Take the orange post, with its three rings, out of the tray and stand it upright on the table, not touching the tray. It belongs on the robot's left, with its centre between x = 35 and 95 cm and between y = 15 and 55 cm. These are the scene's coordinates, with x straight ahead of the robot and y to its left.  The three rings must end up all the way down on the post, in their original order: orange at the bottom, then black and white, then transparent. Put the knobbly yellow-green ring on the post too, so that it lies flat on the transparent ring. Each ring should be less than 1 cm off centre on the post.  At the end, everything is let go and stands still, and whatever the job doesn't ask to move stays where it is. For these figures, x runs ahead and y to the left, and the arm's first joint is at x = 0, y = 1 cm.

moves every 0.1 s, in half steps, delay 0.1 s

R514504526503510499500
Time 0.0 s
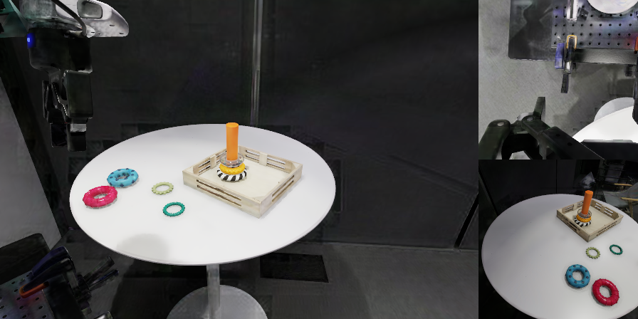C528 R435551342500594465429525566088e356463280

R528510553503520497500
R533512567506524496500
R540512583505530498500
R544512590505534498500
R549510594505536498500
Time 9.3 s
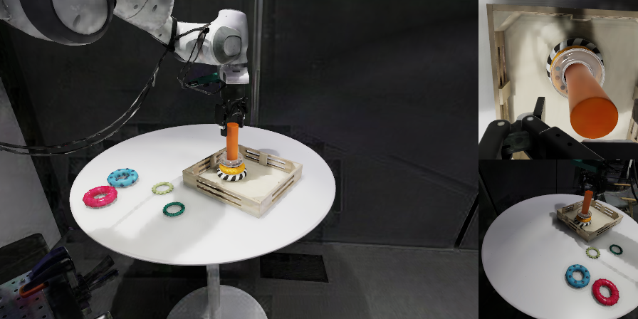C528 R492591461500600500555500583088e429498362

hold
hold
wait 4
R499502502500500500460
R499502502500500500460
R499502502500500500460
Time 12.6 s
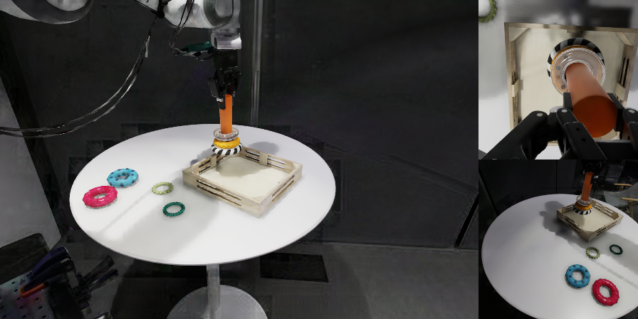C528 R486568465501600502555498583039e425491360

R416484491
R407482494
R424480494
R419480494
R417482495
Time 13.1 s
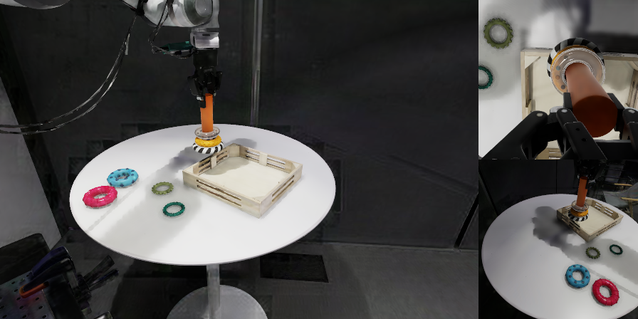C528 R471569467499600499555501583039e419487360

R410486497
R425484494
R425492494
R425500494
R418508496
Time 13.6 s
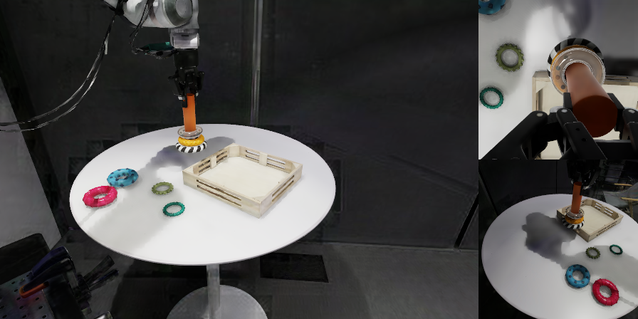C528 R456570470499600499555501583039e414483360

R434504493
R441518492
R450534491
R454546492
R463550491
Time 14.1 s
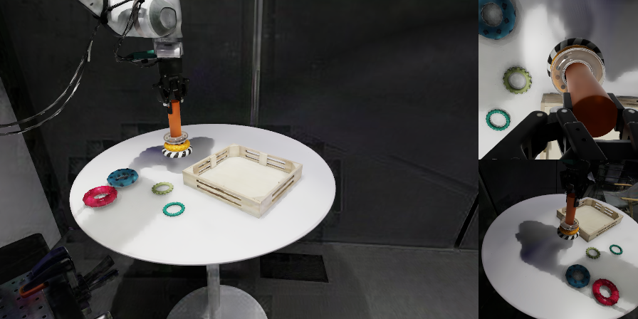C528 R443577472499600499555501583039e410482360

R473546492
R485538495
R493530495
R499518497
R501512496
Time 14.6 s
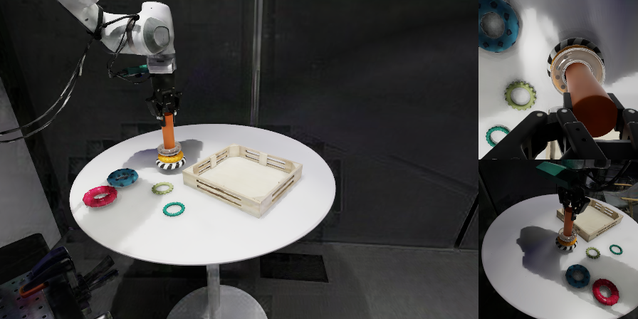C528 R437587472499600499555501583039e409483362

R503508497
R503508497
R505508498
R505508498
R505510498
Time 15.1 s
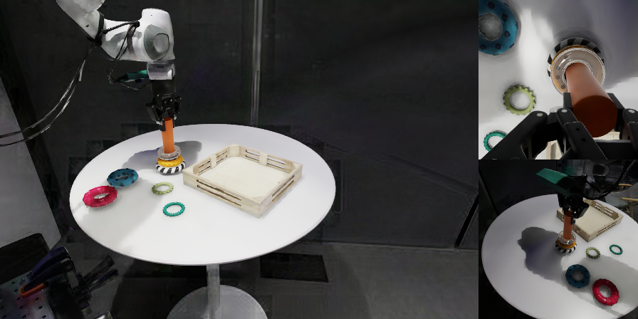C528 R437591472499600499555501583039e409484362

R505506498
R505502498
R505502498
R505502498
R505502498
R505502498
R506502496
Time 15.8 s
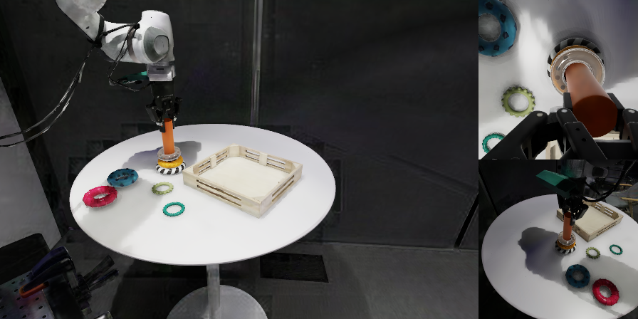C528 R437592472499600500555501583039e409485363

R506502496
R506502496
R506502496
R506502496
R506502496
R505466493501500498540
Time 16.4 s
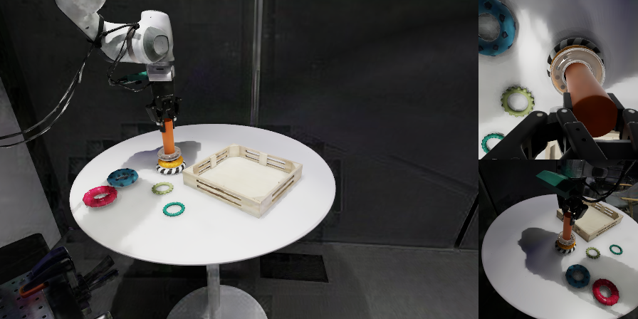C528 R437592472499600500555501583039e409484362

R505430491501500498540
R503408467509508505540
R501390443517516512538
R496412411522524521528
R495440385523526523518
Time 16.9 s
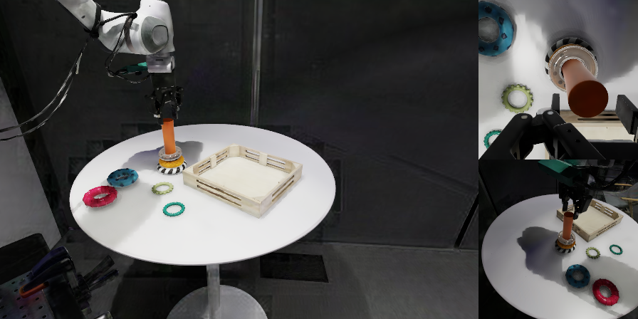C528 R438583471498600506560497580065e408479358

R491466390520518522508
R484494390520516520500
R479512394522518521500
R478514413519514518500
R482528419521516518500
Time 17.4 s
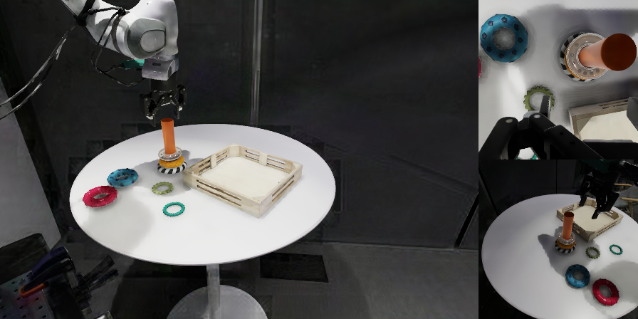C528 R440581455488597521573495569079e406467343

R483536428523516519500
R486532444522514516500
R489544447522514516500
R488550455524516517500
R489540466522514514500
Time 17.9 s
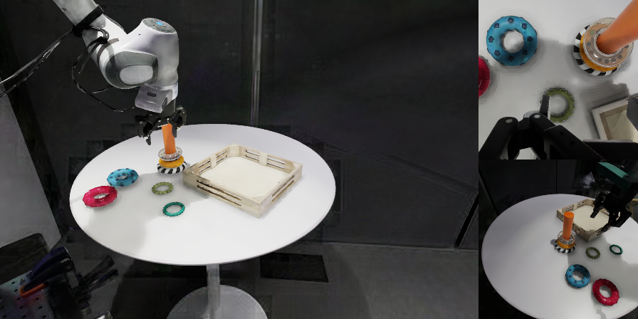C528 R439592444481592535582495557079e407465338

R493552472522516514500
R495560479526518518500
R496554488524514515500
R499560491524514517500
R500558500524514515500
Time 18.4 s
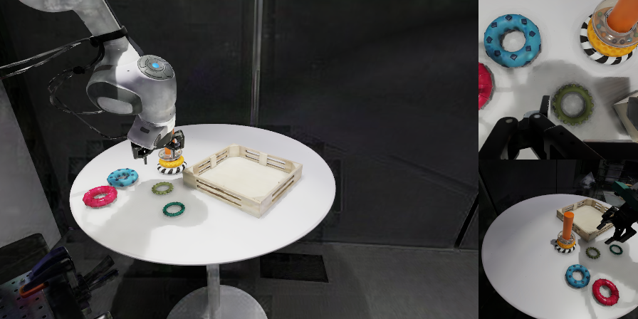C528 R438604437479585548589497545079e412467339

R500554506524514515500
R501534515521510512500
R504526523518506509500
R506516530517504506500
R504512531518504504500
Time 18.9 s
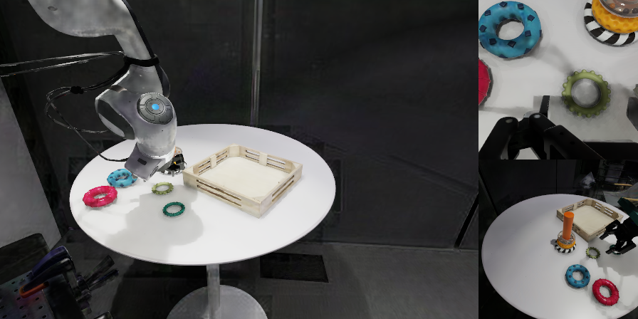C528 R437615432477580556593500537079e422472340

R504508531518504504500
R504506529516502504500
R506502530516502504500
R506500532516502504500
R506500532516502504500
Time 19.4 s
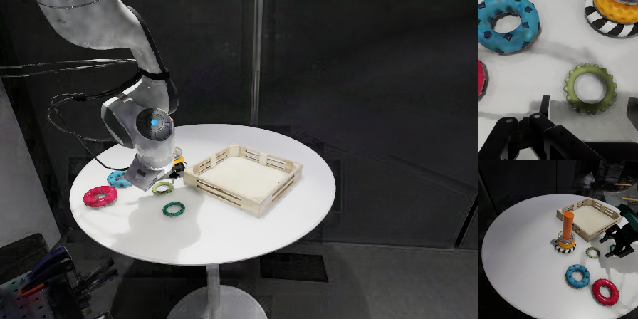C528 R437620431477578559594501535079e425475342

R506498532516502504500
R507492532516502504500
R509488533514500503500
R509482535514500503500
R509480535514500503500
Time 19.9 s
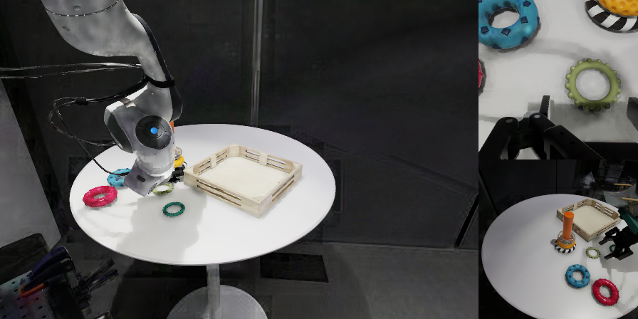C528 R437623431477577560594501534079e428477343

R507480532514500503500
R506480532514500503500
R508484526512500502500
R504490518508500501500
R501496509
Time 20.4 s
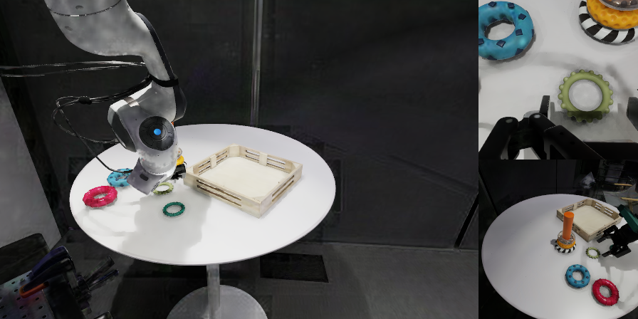C528 R438621434477574563594500534079e428477342

R497500503
R496500501
hold
hold
hold
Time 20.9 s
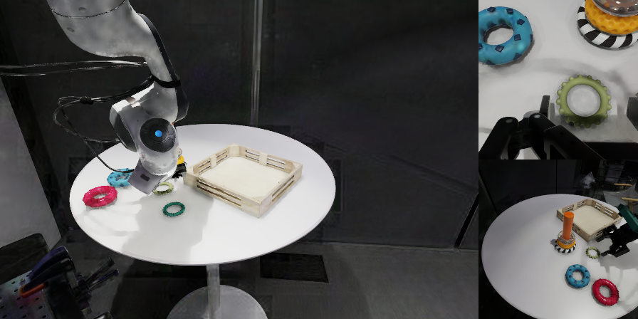C528 R438621435476573565594500534079e429478342

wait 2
R498512512
R496522524
R493532531
R492536535
R493534525
R498534516
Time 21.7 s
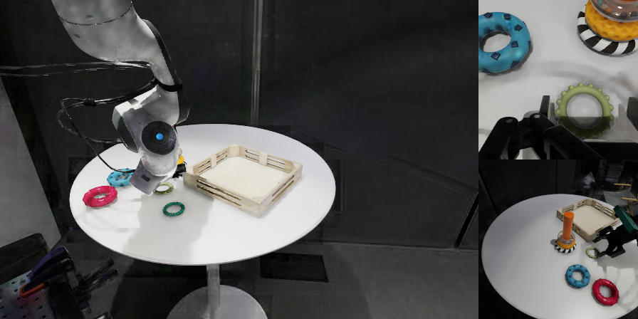C528 R436622439476571566594501534079e431481344

R501534509495500496500
R504532506495500496500
R503534503495500496500
R504534501495500496500
R504534501495500496500
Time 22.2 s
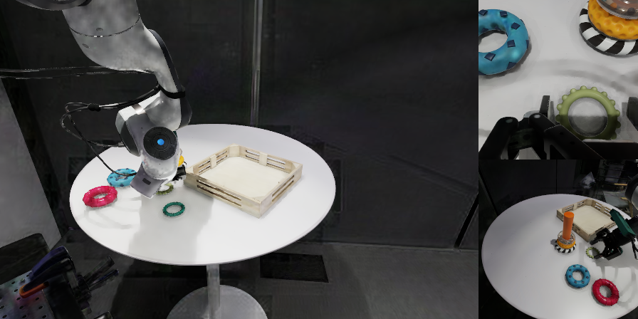C528 R435626441475571566594501534079e433484346

R504528499495500496500
R504522499495500496500
R504516499495500496500
R504514499493500495500
R503512499494500494500
